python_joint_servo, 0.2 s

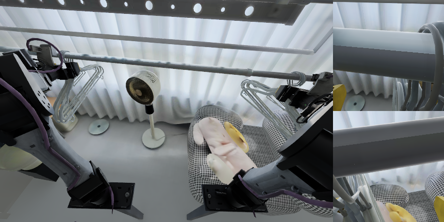R joints -52 80 46 16 -35 -8, 323 -497 232, 93 -27 -26, -29 -96 -4, 92. L joints 40 104 69 19 38 8, 463 482 241, 98 2 -21, 2 -100 2, 91. Camera -86 15 564, 66 0 -75, 2 -100 2
right.servo_j([-0.914, 1.395, 0.794, 0.276, -0.605, -0.148])
right.gripper.move(0.092)
left.servo_j([0.695, 1.813, 1.212, 0.340, 0.657, 0.137])
left.gripper.move(0.091)

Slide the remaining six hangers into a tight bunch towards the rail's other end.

right.servo_j([-0.989, 1.473, 0.872, 0.279, -0.788, -0.216])
right.gripper.move(0.082)
left.servo_j([0.752, 1.926, 1.381, 0.214, 0.824, 0.238])
left.gripper.move(0.081)
